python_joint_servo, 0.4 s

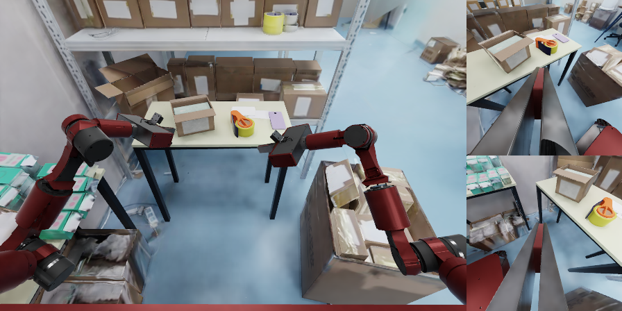R joints 144 -80 -108 -74 61 78 -36, 641 -97 206, 42 73 -54, 87 -50 0, 0. L joints -120 -82 125 -113 -18 77 -11, 680 212 250, 67 -47 -57, -57 -82 -1, 0. Torso joints 556. Base. Head 0 45. Camera 93 -1 717, 71 0 -70, 0 -100 0
right.servo_j([2.505, -1.390, -1.883, -1.299, 1.059, 1.354, -0.621])
right.gripper.move(0.000)
left.servo_j([-2.102, -1.433, 2.180, -1.974, -0.320, 1.348, -0.190])
left.gripper.move(0.000)
torso.move(0.556)
base.move(0.000, 0.000, 0.000)
head.move(0.000, 0.779)

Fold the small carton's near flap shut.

base.move(0.018, 0.008, 0.000)
head.move(0.000, 0.777)
